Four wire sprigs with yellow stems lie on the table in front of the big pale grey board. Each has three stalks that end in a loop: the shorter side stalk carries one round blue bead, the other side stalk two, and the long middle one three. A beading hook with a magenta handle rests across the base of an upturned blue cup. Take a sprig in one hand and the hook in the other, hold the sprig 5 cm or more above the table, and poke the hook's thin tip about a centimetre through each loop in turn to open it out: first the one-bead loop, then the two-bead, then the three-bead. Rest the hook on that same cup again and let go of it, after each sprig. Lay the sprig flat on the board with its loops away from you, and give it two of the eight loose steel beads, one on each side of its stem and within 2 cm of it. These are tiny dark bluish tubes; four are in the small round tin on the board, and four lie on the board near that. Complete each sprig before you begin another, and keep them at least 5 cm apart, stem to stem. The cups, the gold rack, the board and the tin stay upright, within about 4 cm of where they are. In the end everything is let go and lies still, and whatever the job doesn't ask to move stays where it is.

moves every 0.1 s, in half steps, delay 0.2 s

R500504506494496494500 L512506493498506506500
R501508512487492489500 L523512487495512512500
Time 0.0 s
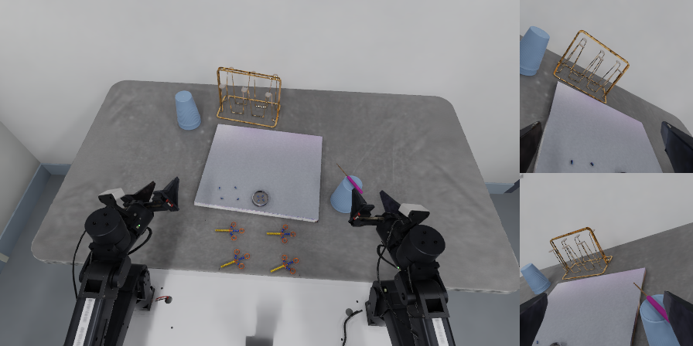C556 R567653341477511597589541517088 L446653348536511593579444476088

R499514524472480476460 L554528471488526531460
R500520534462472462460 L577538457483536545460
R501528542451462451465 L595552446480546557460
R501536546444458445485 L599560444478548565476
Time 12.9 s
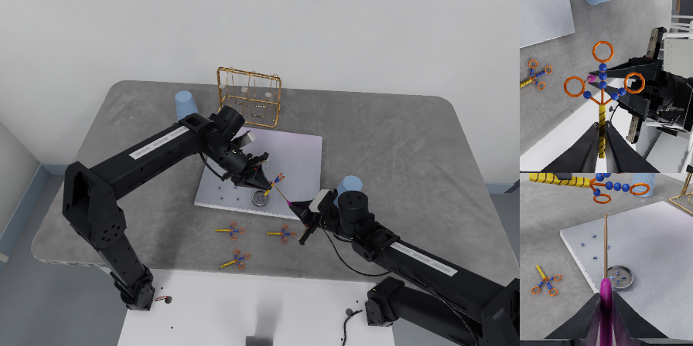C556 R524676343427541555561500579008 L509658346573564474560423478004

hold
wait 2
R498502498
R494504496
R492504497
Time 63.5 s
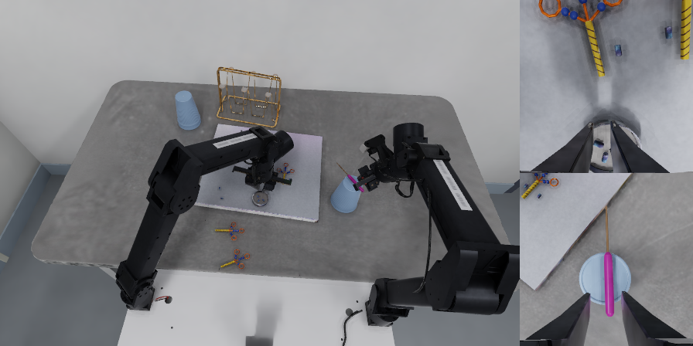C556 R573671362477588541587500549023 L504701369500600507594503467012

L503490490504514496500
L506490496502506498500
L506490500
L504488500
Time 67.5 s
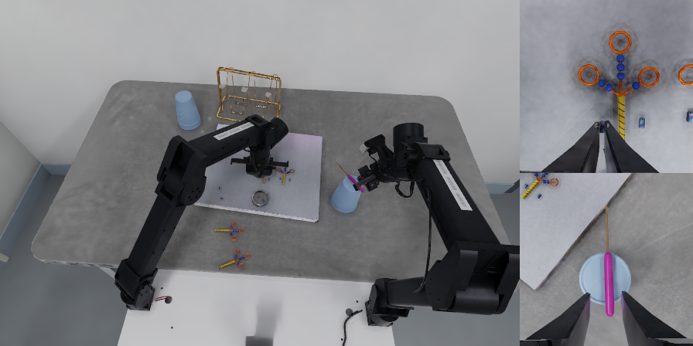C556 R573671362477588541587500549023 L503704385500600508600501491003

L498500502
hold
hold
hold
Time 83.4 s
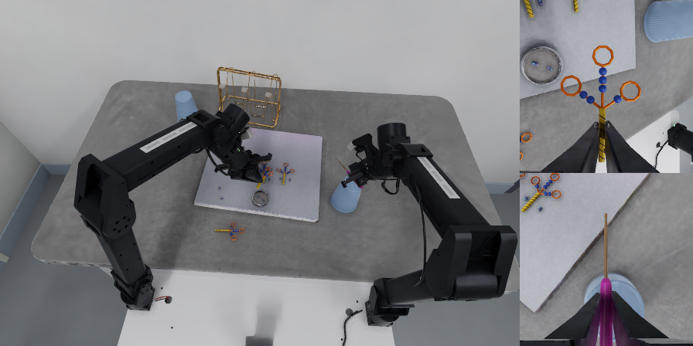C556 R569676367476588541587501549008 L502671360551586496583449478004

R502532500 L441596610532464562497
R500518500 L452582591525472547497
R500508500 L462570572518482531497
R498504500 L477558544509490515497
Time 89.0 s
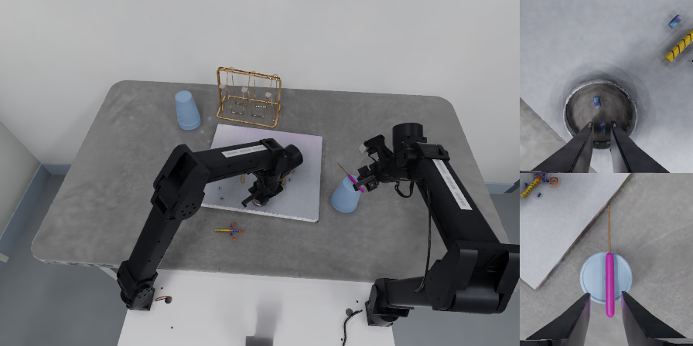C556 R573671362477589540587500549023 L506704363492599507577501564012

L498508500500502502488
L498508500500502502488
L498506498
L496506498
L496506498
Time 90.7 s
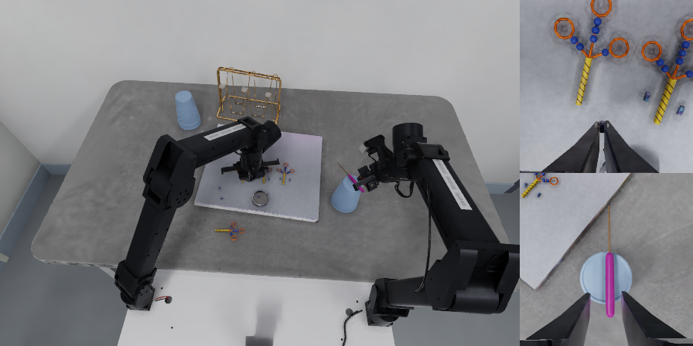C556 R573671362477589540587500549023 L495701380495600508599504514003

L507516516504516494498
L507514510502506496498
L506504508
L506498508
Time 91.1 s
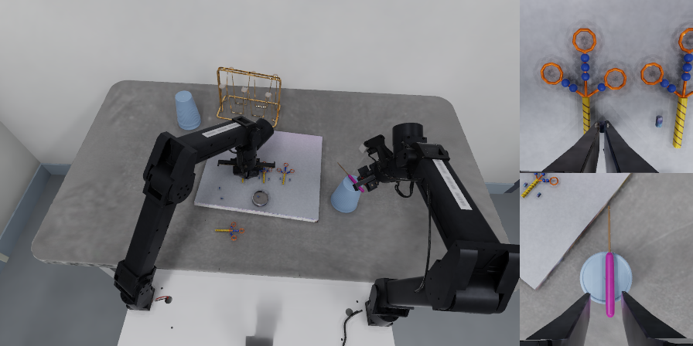C556 R573671362477589540587500549023 L493705384498600508600503494003

L506498508
L506498508
L506498508
L506498508
L506498506
hold
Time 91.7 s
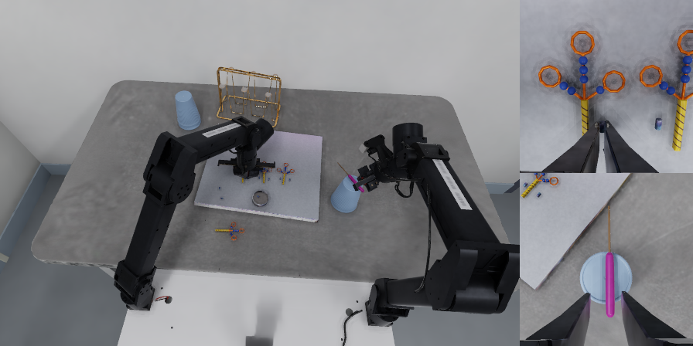C556 R573671362477589540587500549023 L493705385498600509600502494003

hold
hold
L500500500500500498514
L500500500500500500510
L500500500500500500505
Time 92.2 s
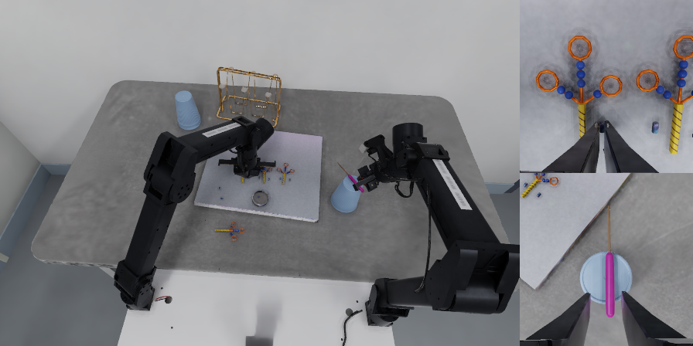C556 R573671362477589540587500549023 L493705386499600509600502494004

hold
hold
hold
L500492498
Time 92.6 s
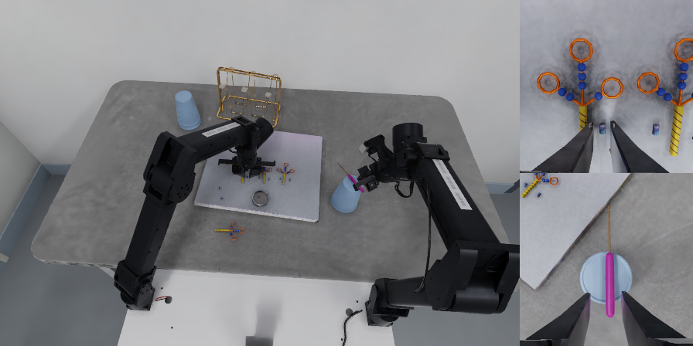C556 R573671362477589540587500549023 L493705386499600509600501495012

L502484498
L502472494500496500500
L503460492502490500500
L509464479502468500500
L514472469502450500500
L519484453502426502500
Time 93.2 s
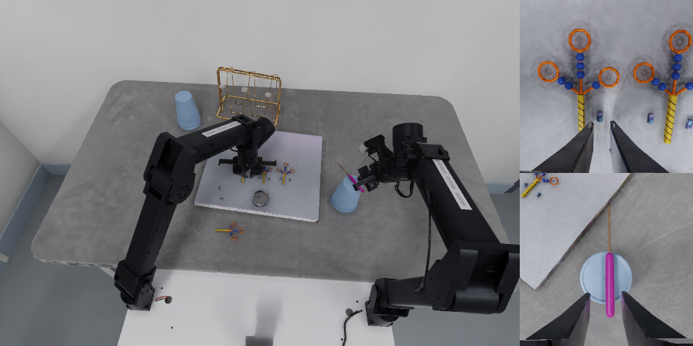C556 R573671362477589540587500549023 L494702384499600508600501498012

L520490443502410502500
L520490439502404502500
L518490443502406504500
L509490457502424504500
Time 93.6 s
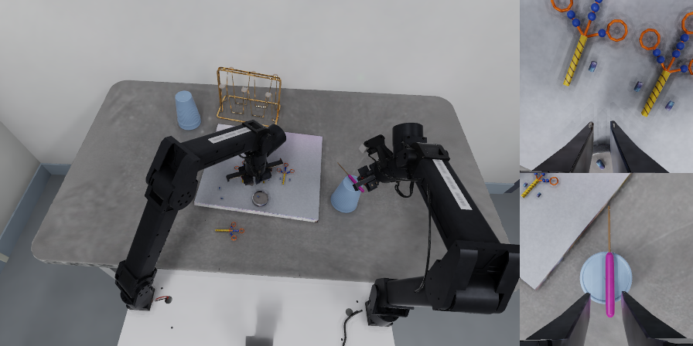C556 R573671362477589540587500549023 L500701375496600507591501540012

L502490470502442504500
L495490486504466504500
L490490495502482504500
L490490501502492504500
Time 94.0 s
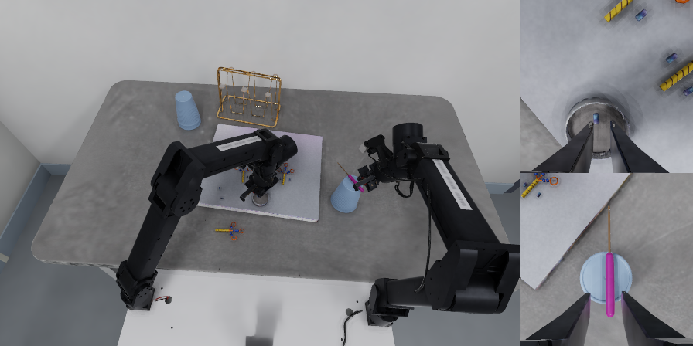C556 R573671362477589540587500549023 L504701367493600505567501574012

L488490503502496504500
L490490503
L490490503
L492492502
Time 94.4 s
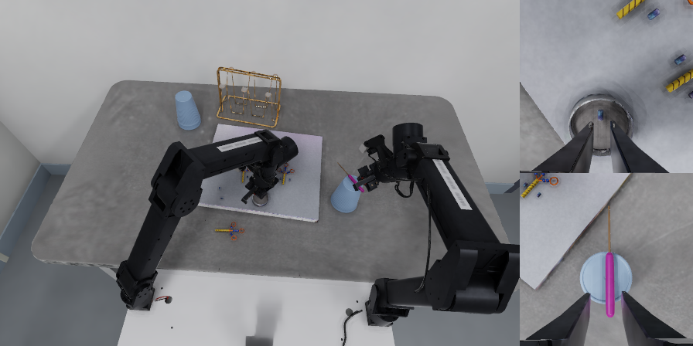C556 R573671362477589540587500549023 L503701366492600504564502577012

L496494502
L496496502
hold
hold
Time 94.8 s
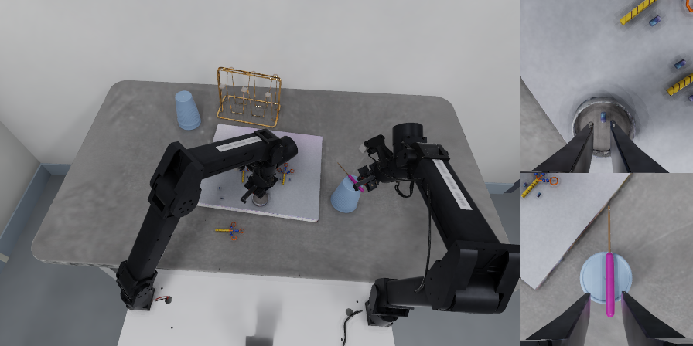C556 R573671362477589540587500549023 L502700366491599505563502577012

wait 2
L502506500
L502510500500498500500
L502522500
L502532500500496500500
L500532498
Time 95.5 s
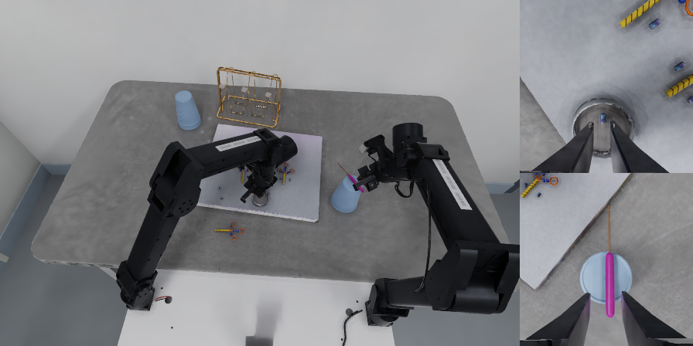C556 R573671362477589540587500549023 L502700367491599506563501578012

L500526500
L502516500
L500512500
L500510498
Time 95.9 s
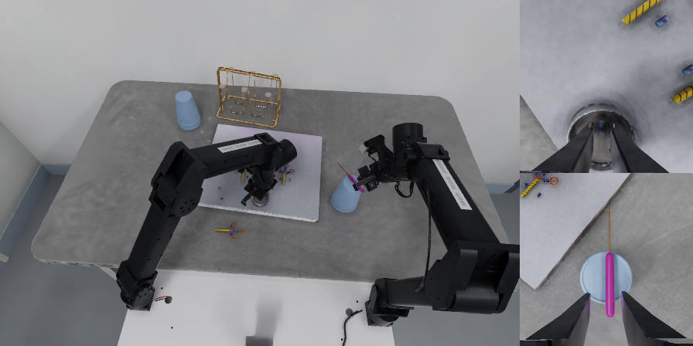C556 R573671362477589540587500549023 L503703367491599506561501579012

L500510498
L500510498500500500489
L500510498500500500489
L498508498
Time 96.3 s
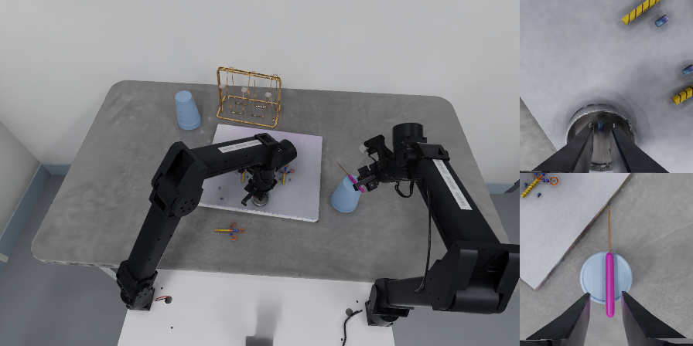C556 R573671362477589540587500549023 L503704367491599506561501579007

L498508496
L498508496
L500498498
L500490498
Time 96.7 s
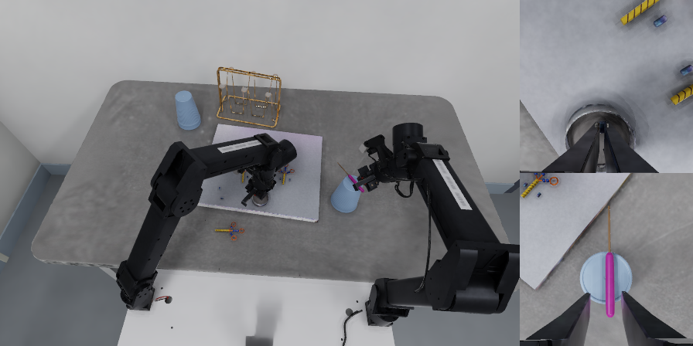C556 R573671362477589540587500549023 L503704367491599507561500579003

L496476500498502502498
L492462502498506502498
L473466518500526500498
L454476533500544498498
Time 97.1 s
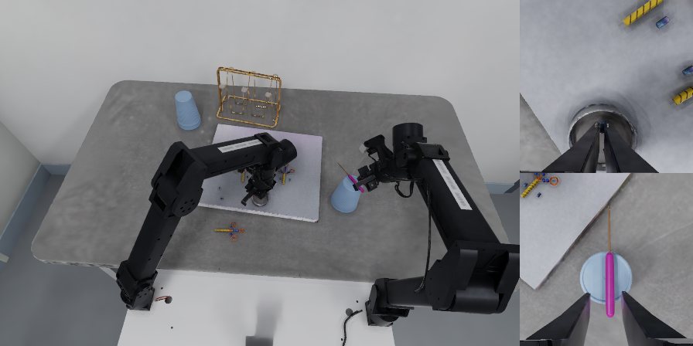C556 R573671362477589540587500549023 L502702367490599505561502579003

L435484552502568498498
L430490560502586498498
L448490565502596498498
L466490564502600496498
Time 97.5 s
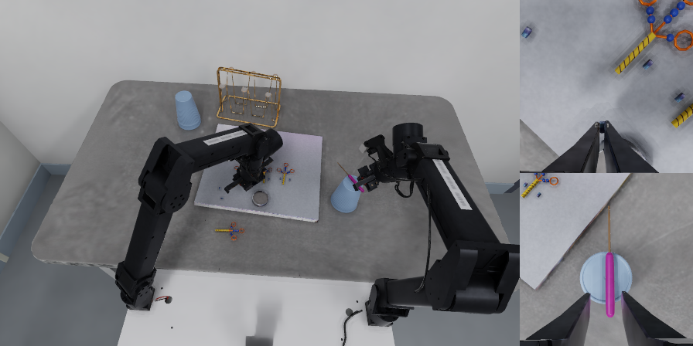C556 R573671362477589540587500549023 L492700373491599507581503559003

L493496553502586494498
L507502544502572496498
L514514527502546496498
L511522515502526496498
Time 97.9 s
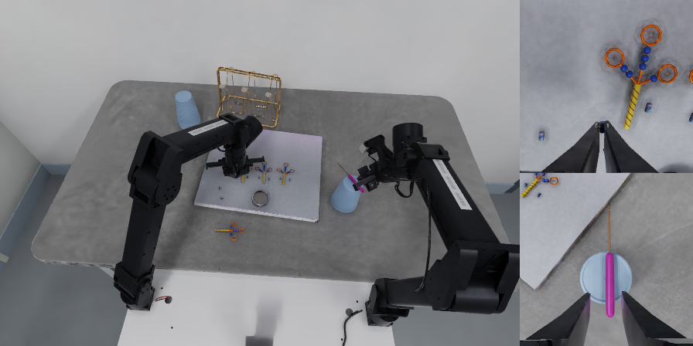C556 R573671362477589540587500549023 L485701383496600508599503510003

L509518509502510494498
L508514505502506496498
L508504505502504496498
L508500505
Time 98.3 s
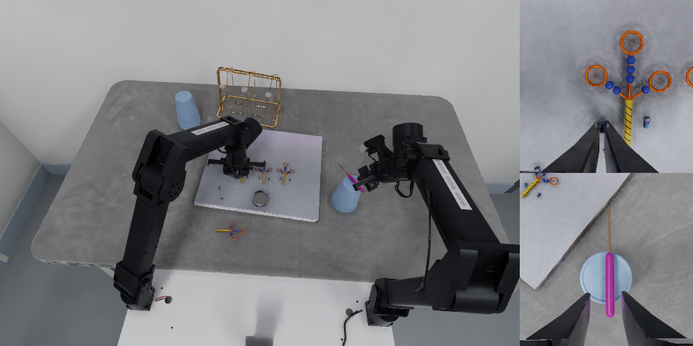C556 R573671362477589540587500549023 L485705385497600508600503495003

L506500506
L506500504
L506500504
L506500504
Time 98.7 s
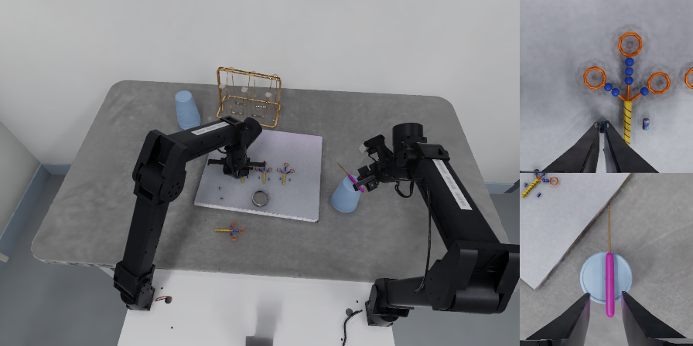C556 R573671362477589540587500549023 L485705385498600508600503494003

L504500502
hold
hold
hold
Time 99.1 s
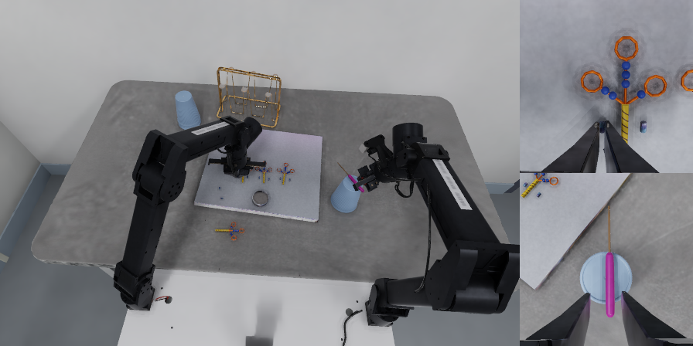C556 R573671362477589540587500549023 L486705386499600509600502493003

hold
L502500500500500500514
L502500500500500500509
L502500498500500500505
hold
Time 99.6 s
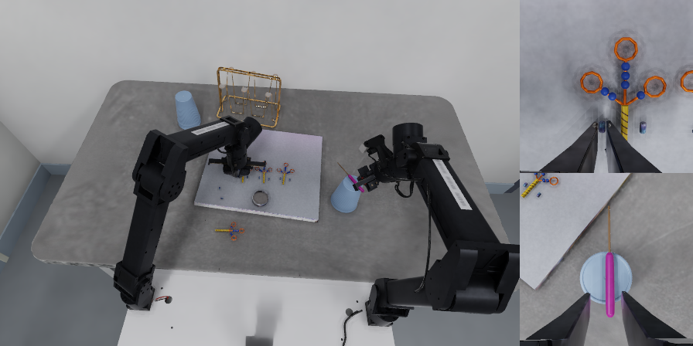C556 R573671362477589540587500549023 L486705386499600509600502493009

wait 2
L502492498
L500484498
L500472492500506498500
L497458486502514498500
L490462467504536498500
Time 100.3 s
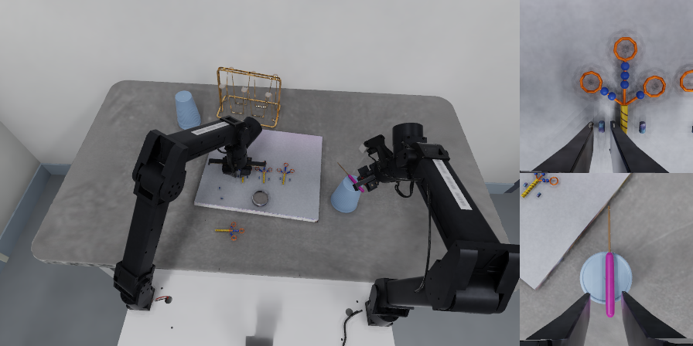C556 R573671362477589540587500549023 L486705386499600509600501493011

L485476445506556496500
L483488427508576494509
L485488423511588491509
L487486419511596489505
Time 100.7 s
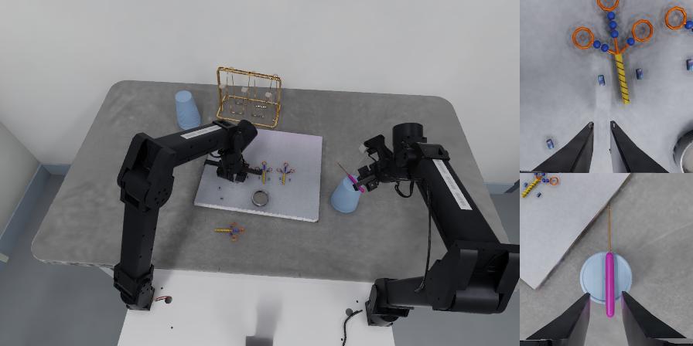C556 R573671362477589540587500549023 L483701376504600508595499469013

L487488419511598489500
L487490417511598489500
L487492415511598489500
L487498419511592487500
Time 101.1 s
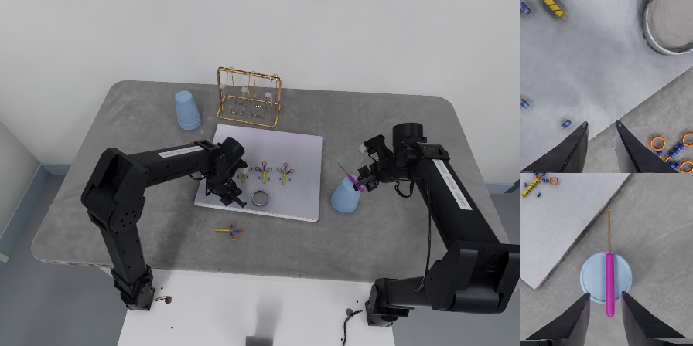C556 R573671362477589540587500549023 L480700359514599506563496422020

L487504423509588487500
L492506442507568492500
L498506460507550492500
L501500482506526494500
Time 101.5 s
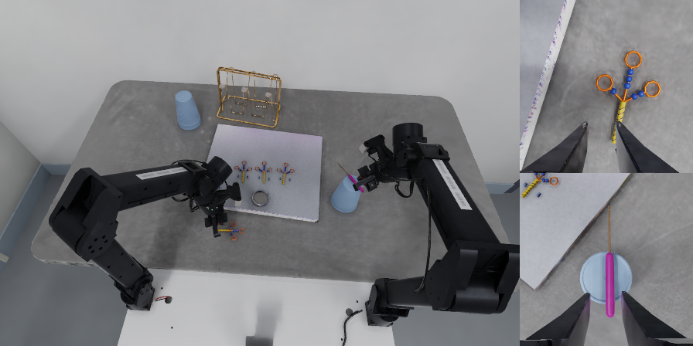C556 R573671362477589540587500549023 L476702343522598499512497401020

L504496494504512496500
L506492502502504496500
L504492502
L504492500
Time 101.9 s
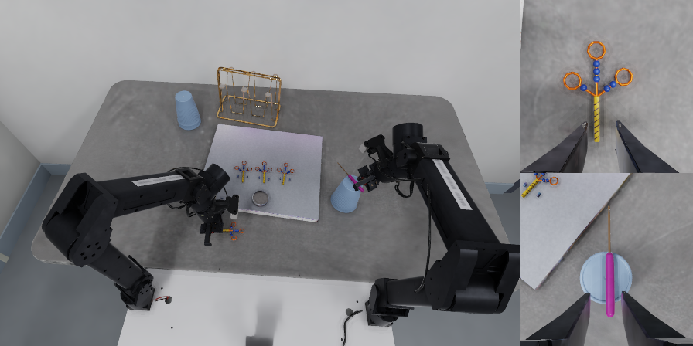C556 R573671362477589540587500549023 L475703339523597498496499400020

L502492502
L502494502
L500496500
hold
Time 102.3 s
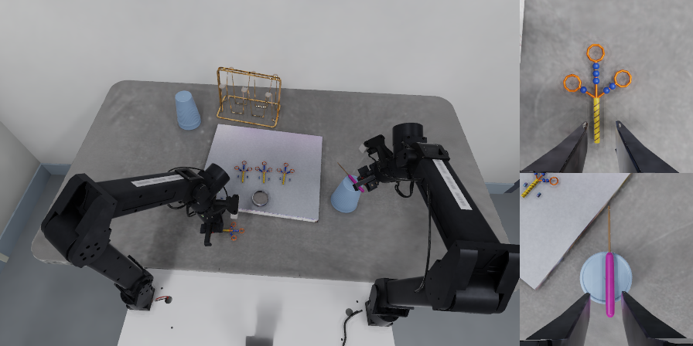C556 R573671362477589540587500549023 L476703339524597498495499400020

hold
hold
hold
R498506506 L500506504
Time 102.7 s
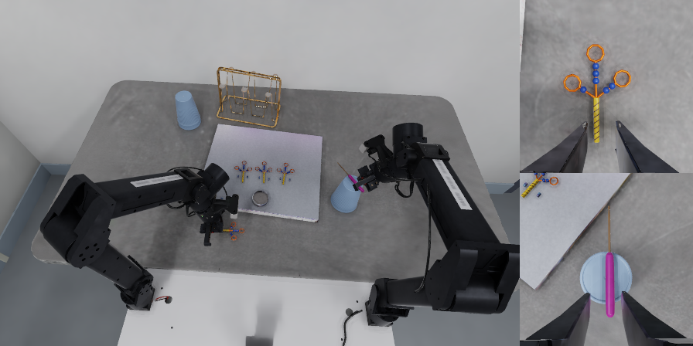C556 R573671362477589540587500549023 L476703339524597498495499400020

R499514512 L500512506
R495534522500498500500 L501526510
R490554529 L501536510
R488556527 L498534504
R488546527 L500524502
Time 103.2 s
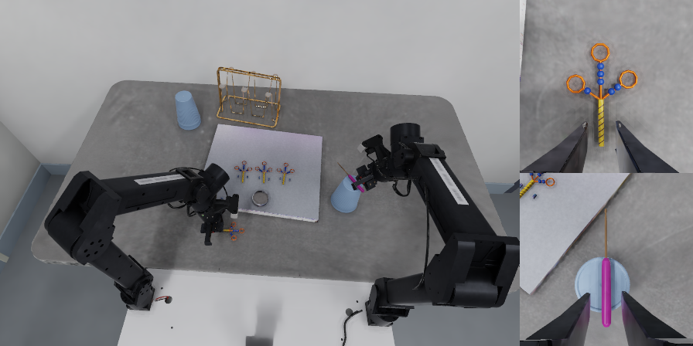C556 R573675364477589540587500549023 L476705340524597497496498400020

R493524518 L502512502
R499514510 L500506500
R500506502 L498506498
R500506500 L498506498
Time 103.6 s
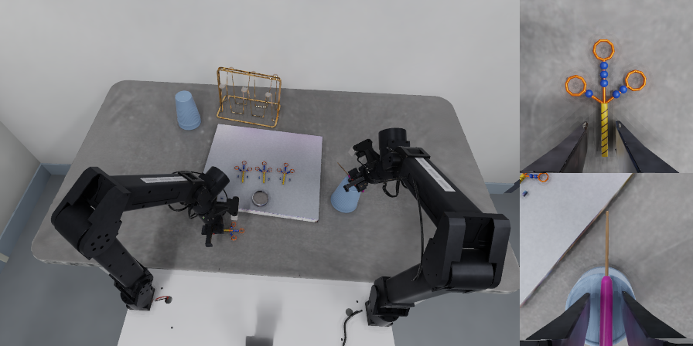C556 R571682368476589539586500551023 L476709341525597498495499400020

R500504500 L498506498
L498506498
R500504500500500500477 L498506498500498502480
R500504500500500500477 L498506500500498502480
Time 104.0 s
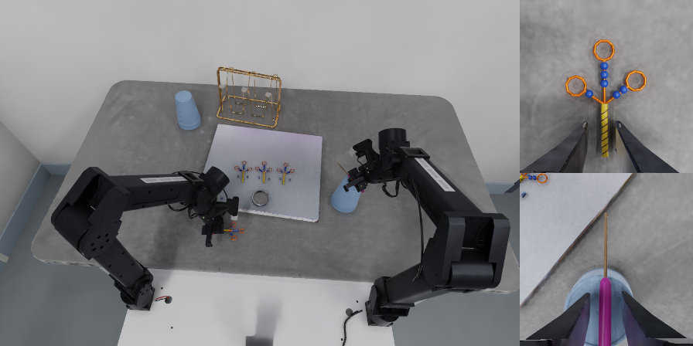C556 R571682368476589540586500551023 L476709341525597498495499400020

R500504498500500500489 L496506496498500502492
R500504498498500500493 L496504494
R500504498498500500493 L496504496
R500502498498500500493 L496504496
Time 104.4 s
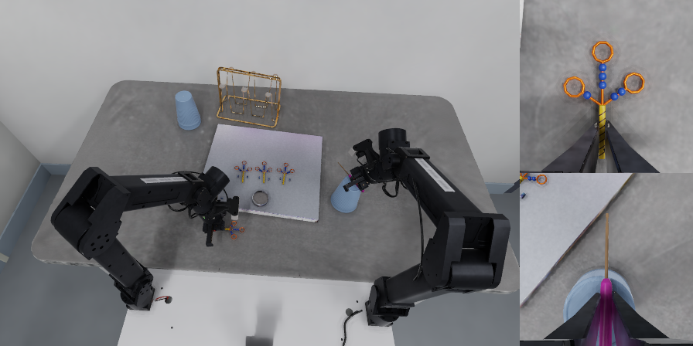C556 R571682368477589540586500551008 L476709342526597499495500400004

R500494498 L496492496
R500486498 L496480496
R498468498 L500452496
R498450500 L510422503
R484450493504500502493 L531406510494488494497
